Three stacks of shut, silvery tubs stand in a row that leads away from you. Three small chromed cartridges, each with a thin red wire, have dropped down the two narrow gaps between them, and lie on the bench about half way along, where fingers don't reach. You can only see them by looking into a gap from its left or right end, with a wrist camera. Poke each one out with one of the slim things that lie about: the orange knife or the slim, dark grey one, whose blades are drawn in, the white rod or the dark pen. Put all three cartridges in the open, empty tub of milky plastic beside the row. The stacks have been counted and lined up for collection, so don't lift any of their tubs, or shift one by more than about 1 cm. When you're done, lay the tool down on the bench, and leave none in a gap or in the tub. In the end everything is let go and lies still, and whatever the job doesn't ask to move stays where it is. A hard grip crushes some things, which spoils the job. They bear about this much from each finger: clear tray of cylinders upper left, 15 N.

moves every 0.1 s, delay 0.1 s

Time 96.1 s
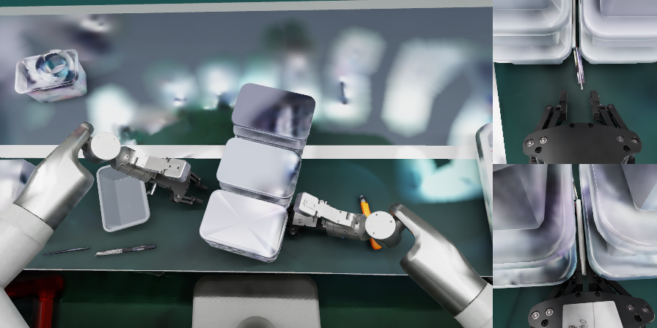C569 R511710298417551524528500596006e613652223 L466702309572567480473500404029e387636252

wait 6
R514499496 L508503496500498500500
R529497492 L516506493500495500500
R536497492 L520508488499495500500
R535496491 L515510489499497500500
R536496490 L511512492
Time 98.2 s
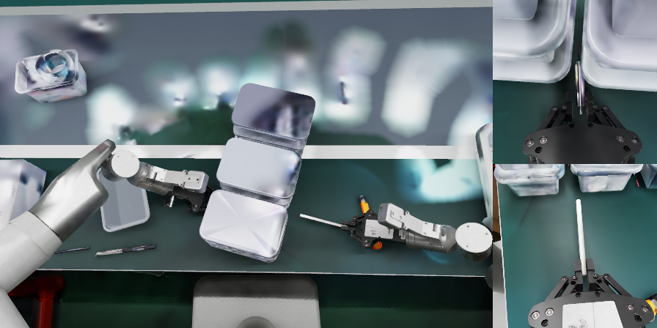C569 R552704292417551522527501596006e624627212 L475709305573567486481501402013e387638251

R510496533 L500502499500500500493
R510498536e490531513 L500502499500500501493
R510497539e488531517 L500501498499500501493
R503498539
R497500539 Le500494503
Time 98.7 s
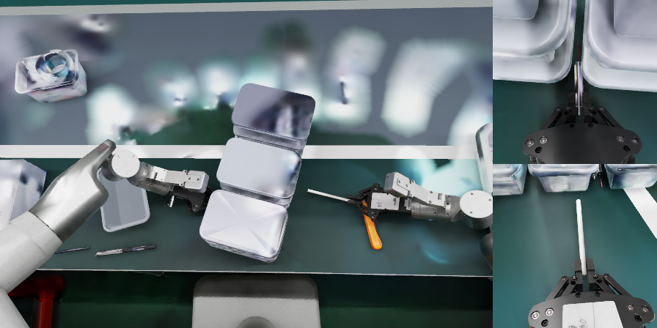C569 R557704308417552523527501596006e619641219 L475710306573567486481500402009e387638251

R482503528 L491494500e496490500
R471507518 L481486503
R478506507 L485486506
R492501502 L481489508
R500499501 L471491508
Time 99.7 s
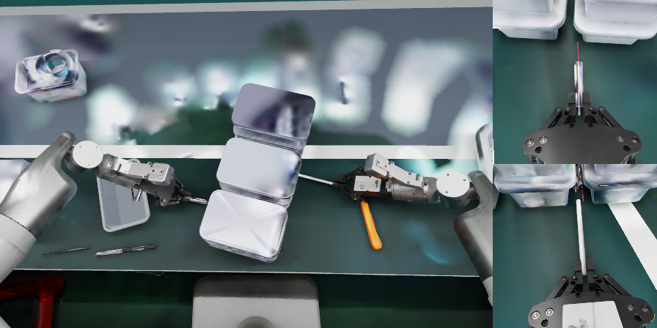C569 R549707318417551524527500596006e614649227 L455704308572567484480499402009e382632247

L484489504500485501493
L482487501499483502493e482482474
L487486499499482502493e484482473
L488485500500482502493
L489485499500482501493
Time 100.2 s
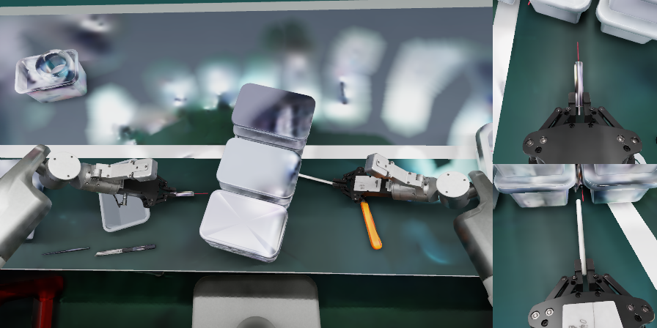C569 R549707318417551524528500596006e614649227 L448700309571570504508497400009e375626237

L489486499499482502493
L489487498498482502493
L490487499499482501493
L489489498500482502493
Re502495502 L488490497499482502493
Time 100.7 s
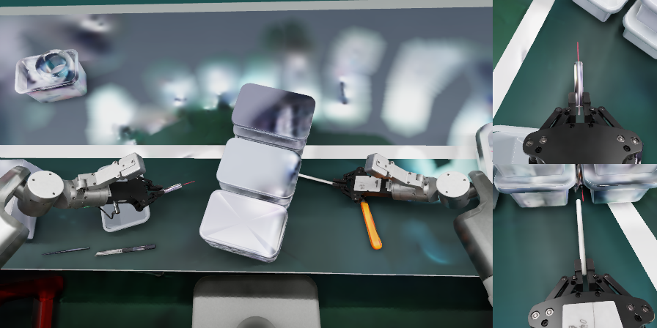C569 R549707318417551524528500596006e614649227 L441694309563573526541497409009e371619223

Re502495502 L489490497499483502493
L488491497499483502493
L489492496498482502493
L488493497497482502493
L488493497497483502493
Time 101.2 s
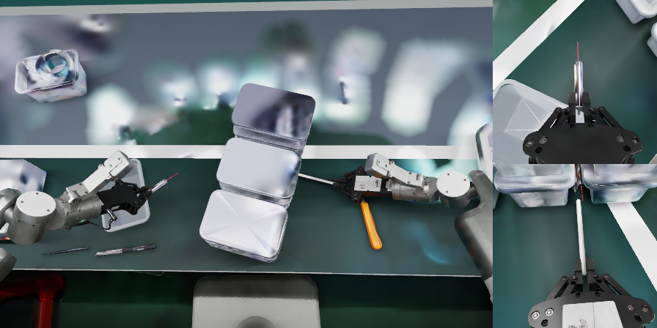C569 R549707318417551524528500596006e614648228 L434690308548577542569496428009e369614213

L487493497498482502493
L487494497498482502493
L487496496497483502493
L487496496497483502493
L487496496497482502493
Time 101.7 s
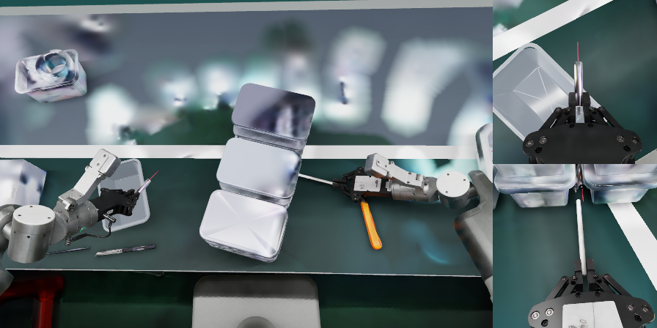C569 R549707318417551524527500596006e614648228 L427689306529582550589496455009e369612208

L487496497497483502493
L488496497498484502493
L490497498498487502493
L493497498498490501493
L497497500500494500493
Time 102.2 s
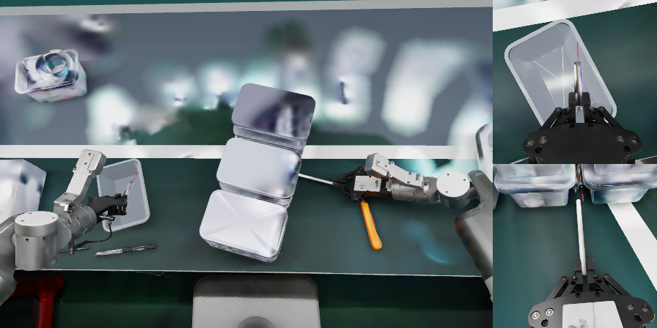C569 R549707318417551524527500596006e614648228 L420688304511585551598498482009e369612207

L498498500500495500493
L495499498499493501493
L495498499499492501493
L496498499499492500493
L497498499499493500493
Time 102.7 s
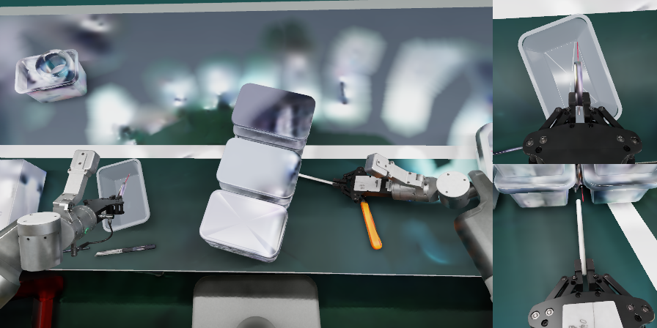C569 R549707318417551524528500596006e614648228 L417688303503586550600500495009e369612208

L499498500500497500493
L501498501
hold
hold
hold
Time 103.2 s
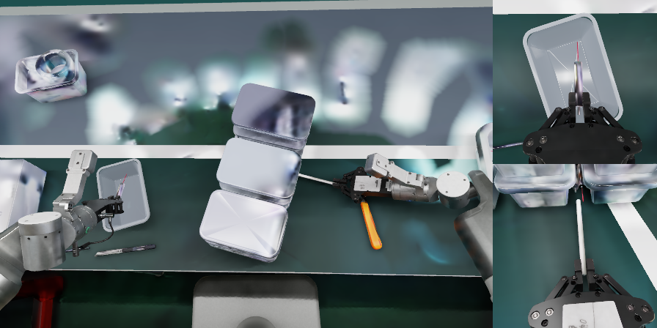C569 R549707318417551524528500596006e614648228 L417688303501587550600500498009e369612209

hold
hold
hold
R493503504 L500514501504500500493
R486507508500501500495 L501529501508501500493
R488506506 L502528494503502500493
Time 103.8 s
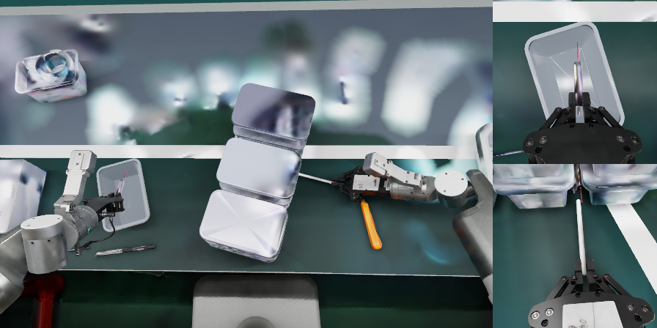C569 R547707319417551524528500596006e614648229 L416690305501583556600500498009e369612208

R488507505500501500494 L502529494503502499493
R486509509 L501533500508502499493
R487507505 L501530495503501500493
R487502505 L501521494
R484501505 L500515499
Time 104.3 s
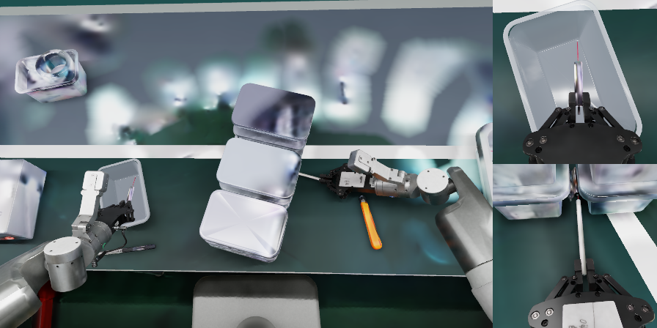C569 R541710323418551525529500596006e610652232 L418703304503578563600500496009e369613210

R479500505 L499511498500500500514
R478500504 L500505498500500500513
R478499505 L499502500500500500510
R478499505
R480499504 L500486500
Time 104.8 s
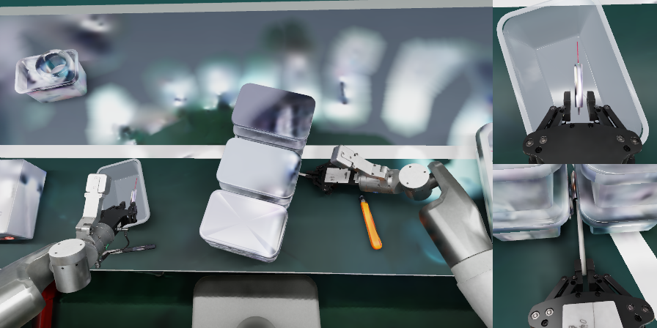C569 R532711326418551525530500596006e607655235 L417706304503577563600500496020e369614211

R482500503 L501471500
R485500503 L501467503
R483500504 L508475509502507499515
R480500505 L516481514503513498515
R483500504e490509503 L520488519505516498509
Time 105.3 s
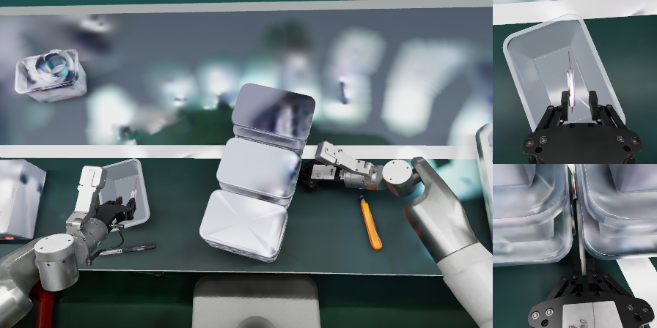C569 R523711328418551525529500596006e604657238 L421695305509577563599498488029e370612207

R488500503e492508501 L523495520505518498500
R509499498 L522499518503517497500
R527498492 L520499517503515497500
R528499493 L514499513503511499500
R527499493 L515499513503511498500
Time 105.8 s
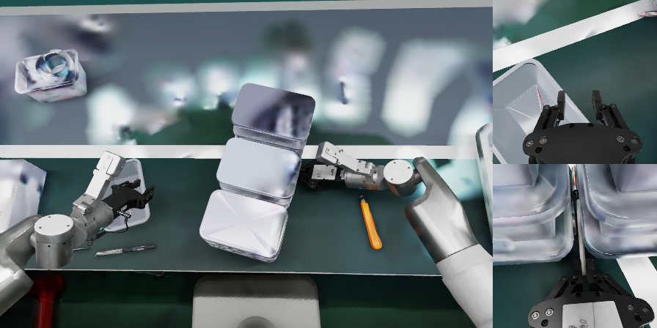C569 R526710327418551525529500596006e604657237 L432693313531572562591495459034e369614213

R530497491 L519499516503514497500
R528498493 L515499514502511498500
R528499493 L515500514503511499500
R531499491 L519500515504514498500
R528500493 L515500512502511498500
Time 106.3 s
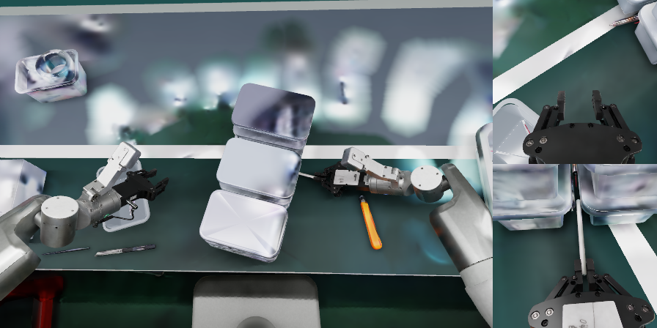C569 R539709323417550525528500596006e609653232 L442693319548567556579495439034e370618220

R522498489 L516502513503512498500
R520496484500498500494 L523502516504517497500
R513498489 L525504517503518498500e510522528
R504500497 L523505517502518499500e513523530
L524508515501518499500
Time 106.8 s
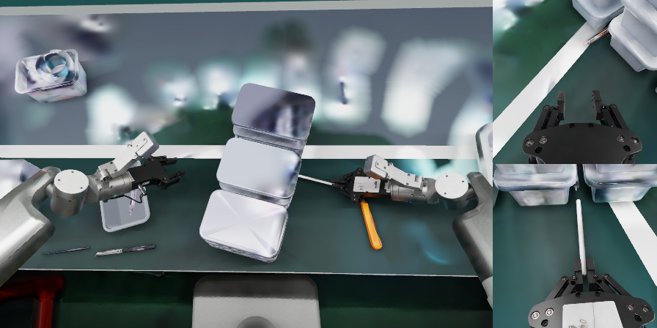C569 R549708318417551524527500596006e614649227 L453694326566563542557496418034e374625232

L524508515501518500500
L524507515501519501500
L523508515502519501500
L524508515502519500500
L524510514501519500500
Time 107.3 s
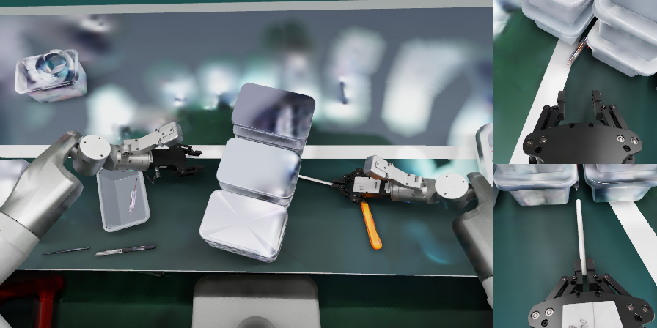C569 R549708318417551524527500596006e614649227 L466698331576562517524498403034e384633250

L522509513501517501500
L518508512501513501500
L515506510501511501500
L508504506500506501500
L507503505500505500500
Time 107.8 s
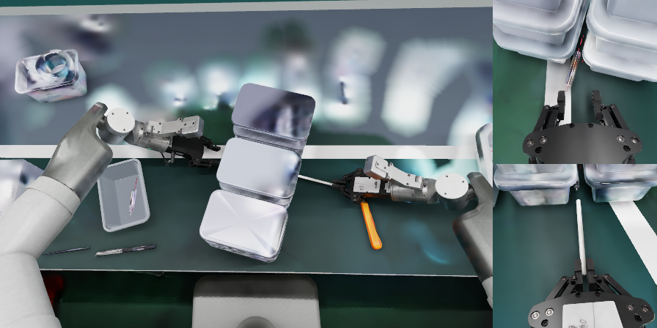C569 R549708318417551524527500596006e614649227 L475702336578563498498499400034e400636266

L506503505501506500500
L508503505501505501500
L506502504500504501500
L505503503500504500500
L505503504500504500500
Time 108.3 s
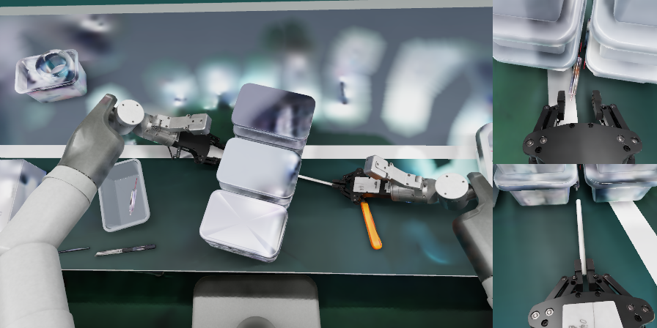C569 R549708318417551524527500596006e614649227 L479704337577563491488500401034e408637271

L505503503500504500500
L504502503501504500500
L502501502e509494506
Le503493504
L497501501
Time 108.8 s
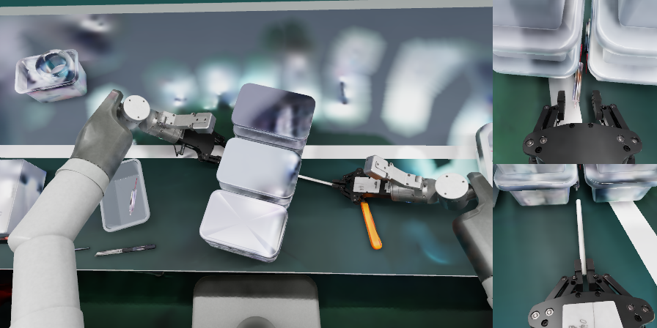C569 R549708318417551524527500596006e614649227 L481705338577562487483500402034e414637274

hold
hold
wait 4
L507508498500499500500
L514517495500497500500
L512517493
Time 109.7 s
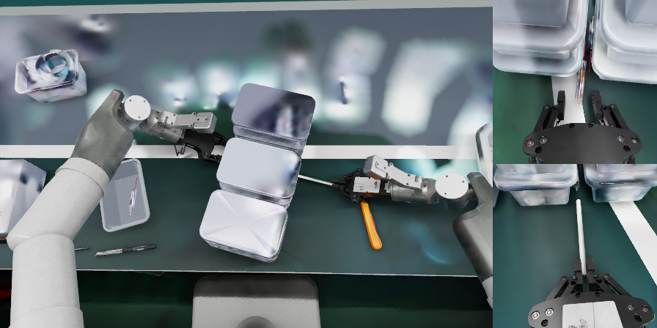C569 R549708318417551524527500596006e614649227 L482706339577563489485501401034e414636274

L504511495
L501507499
L500508499
L500506499499500501466
L500504499499500501467
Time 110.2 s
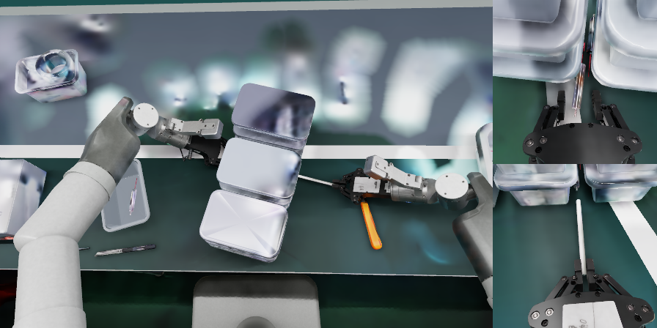C569 R549708318417551524527500596006e614649227 L485710338577563489485501401028e416639274

L500502499500500501480
L499502499500500500491
L499502499500500500491
L499502499500500500491
L499502499
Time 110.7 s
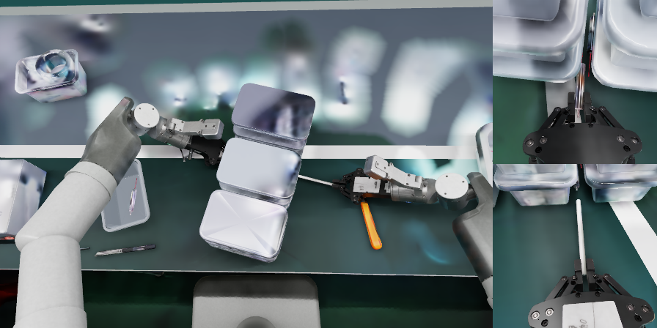C569 R549708318417551524527500596006e614649227 L485711338577563489485501401010e415638273

L499502499
L500502499
hold
L489493500
L479485501
L470483502500495501491e471483492
L468485501501490501491e460482484
L474492498500493501491
L478490495500490501491
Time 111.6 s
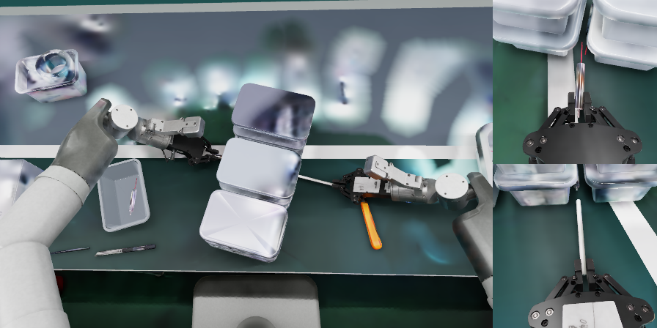C569 R549708318417551524527500596006e614649227 L472706337577564495494500400010e403633269

L476488494500485501491
L472486490499483502491
L477485489498483502491
L481482488498483501491
L481483489498482502491
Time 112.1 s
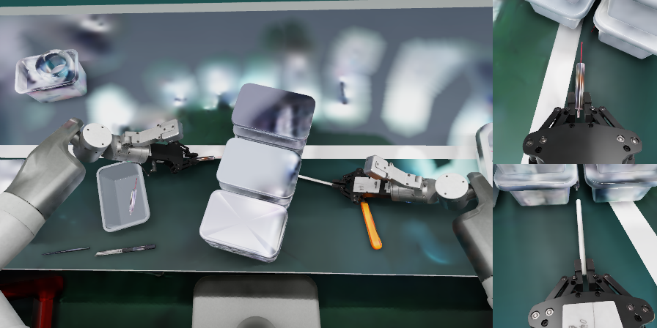C569 R549708318417551524527500596006e614649227 L460702333572568515523497403010e386628255

L481484489498483502491
L482484489498483501491
L481485489498482502491
L482486488498482502491
L483487488498483502491
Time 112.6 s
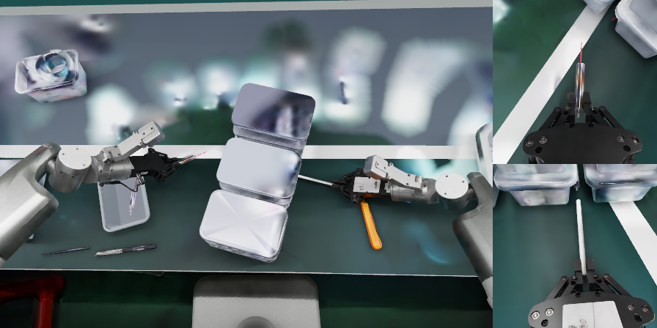C569 R549708318417551524527500596006e614649227 L449696328560572535555495417010e375622238

L482489487498483502491
L483490487498483502491
L483491487498483502491
L483491487498482501491
L483492487498482501491
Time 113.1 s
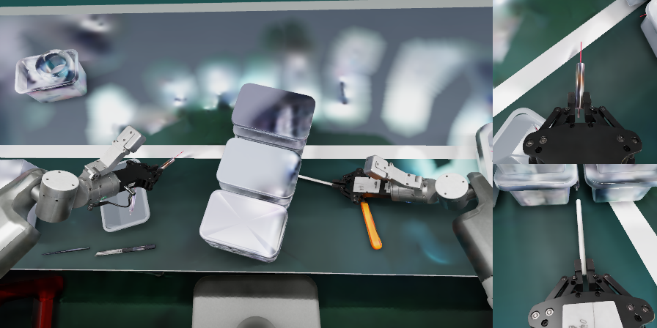C569 R549708318417551524527500596006e614649227 L438692322542576549580495440010e371618225

L483494486498483502491
L484495486498483502491
L484496486497482501491
L484496487498482501491
L484496488498483502491
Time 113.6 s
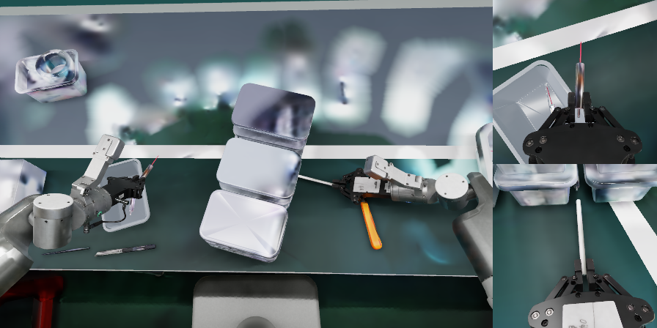C569 R549708318417551524527500596006e614649227 L428690315521580556596496471010e370616217

L485497486497483501491
L486496488498484501491
L488496491499486501491
L492497493500489501491
L496497496500495500491
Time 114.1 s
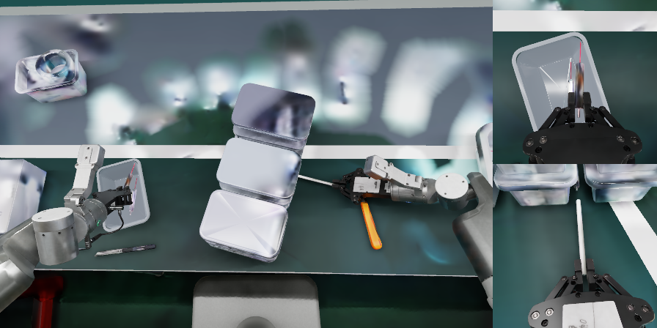C569 R549708318417551524527500596006e614649227 L420689309501583556600498500010e369614214

L497499496499496500491
L495499496499494500491
L497498497500494500491
L497497498500495500491
L497498497500495500491
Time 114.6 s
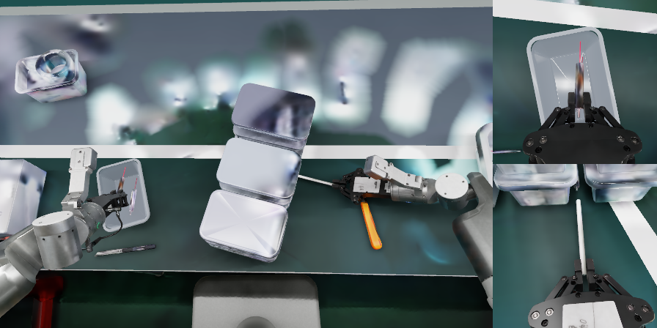C569 R549708318417551524527500596006e614649227 L417689307495584555599500510010e369614213

L497498498500495500491
L498498497499496500491
L500498499
L502497502
L502498502
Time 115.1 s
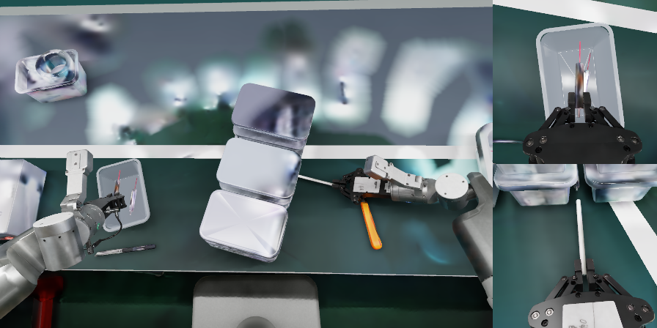C569 R549708318417551524527500596006e614649227 L415689305490584553599501517010e369614213

L501498502
L501498502
L501498502
L501498501
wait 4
R490505504500499500495 L499513497
R480511508500497500495 L498526494
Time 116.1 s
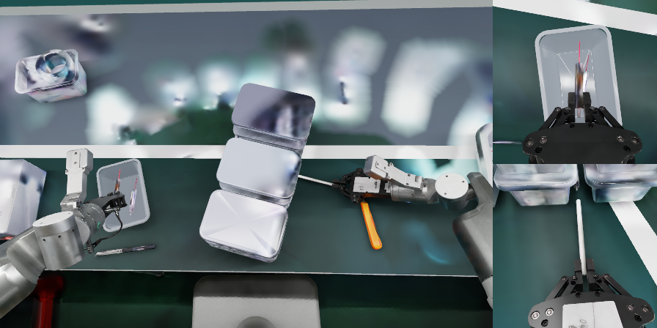C569 R548708318417551523527500596006e613650227 L416689306491584554599500517010e369614214

R475508509 L497536489
R477502508 L498536489
R478500507 L499529492
R476500506 L499522495
R476499506 L499511498500500500514
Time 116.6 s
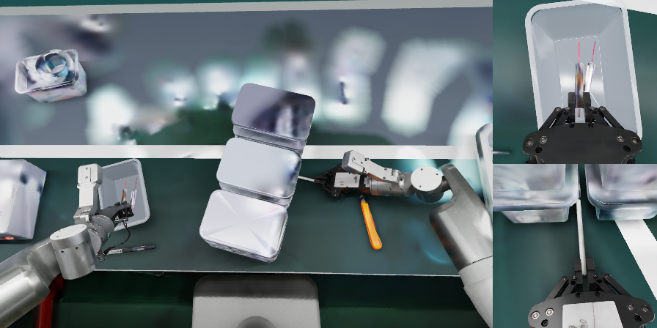C569 R537711322417551522525500597006e608654233 L415703303491584554599500517010e370616215

R477499507 L499505498500500500511
R477499507 L500502499499500500509
R476500506 L500502499
R477500506 L500487500
R479499506 L500471501
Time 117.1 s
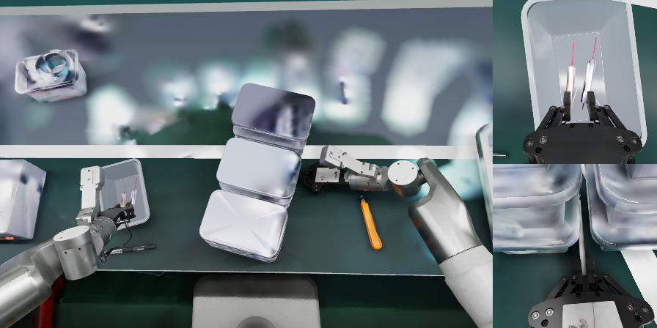C569 R525711325417551522525500597006e604657237 L415704302491584553599500517020e370616215

R486499504 L501472503
R491500503 L508481507503508499514
R492501503 L516486509503515498514
R509500498 L518491512503516498509
R528500493 L519496514503515498500
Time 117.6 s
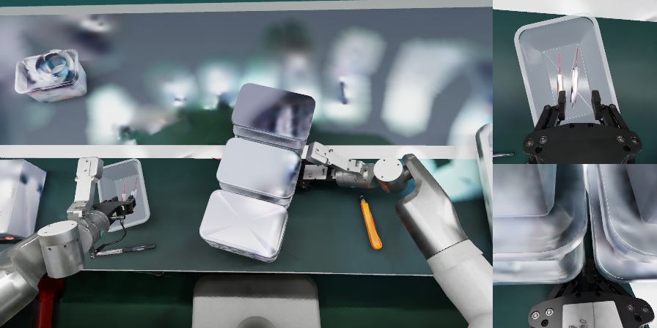C569 R519710326416550521524500597006e601659239 L420694305501583556600497502033e369614212

R526500495 L512500509502510499500
R525499494e508498488 L512500509502511498500
R530498491e510496486 L517500511502514498500
R526500495 L511501508502509499500
R526499495 L513500509502511498500
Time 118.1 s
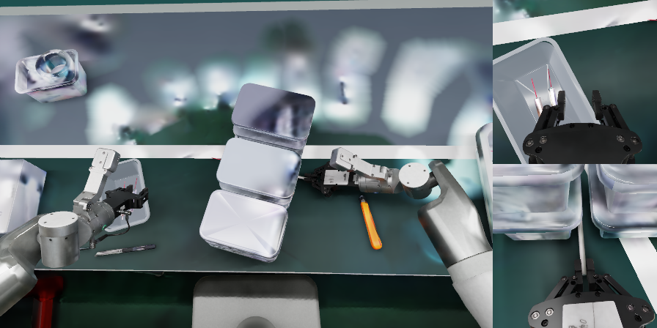C569 R532710323416551521524500597006e606656234 L428693310517580558598494479034e369615214

R531498492 L517501510502515498500
R527500495 L511501508502510499500
R522499498499503500495 L513501509502510498500
R523497498500504500494 L519501512503515497500
R517499499 L520502513503517498500
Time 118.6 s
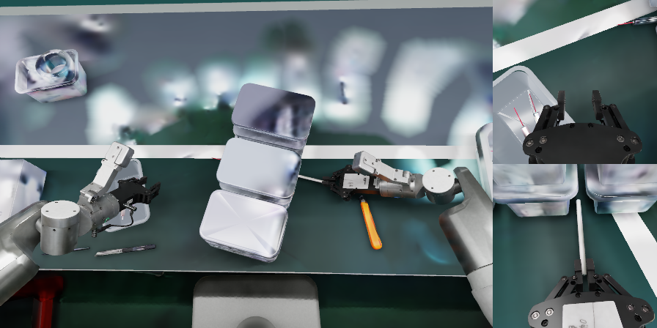C569 R544708320417550523526500596006e610653230 L437693315534576556590492457034e370616218

R506500500 L520503514503518498500
L521503514503518497500
L520504513503517497500
L520505513503517498500e507516521
L520506513502517499500e508518523
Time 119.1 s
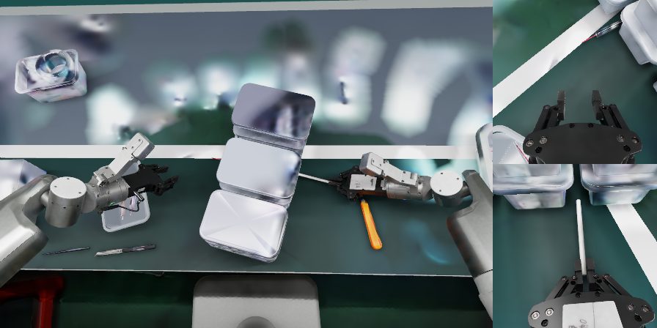C569 R547709320417551524528500596006e612652228 L448694321555570545569492428034e372620228

L521508511501517498500
L521508511502518498500
L519507513502517499500
L519507513502517499500
Re502495503 L520508512502518498500
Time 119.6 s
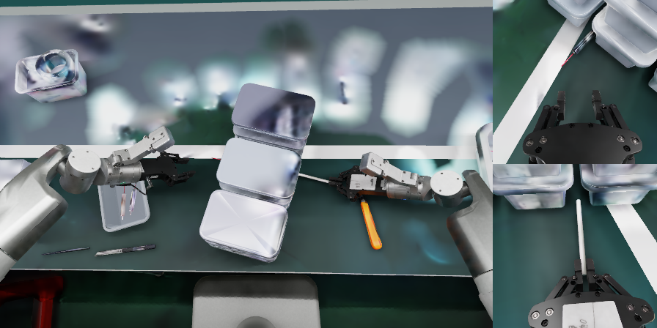C569 R547708320417551524528500596006e612652228 L459697326569567527541494409034e378627242

Re502495503 L520510512502518499500
R501501499 L520510513502517499500
L521509512502517499500
L518509511502516499500
L515507510502513499500
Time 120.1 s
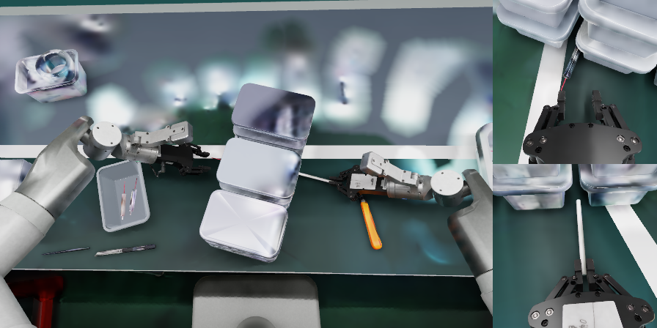C569 R547708320417551524528500596006e612651229 L469701331576564505509497400034e390632258

L512506509501510500500
L507504505500506500500
L506503505501504500500
L505504504501505500500
L507503503500506500500
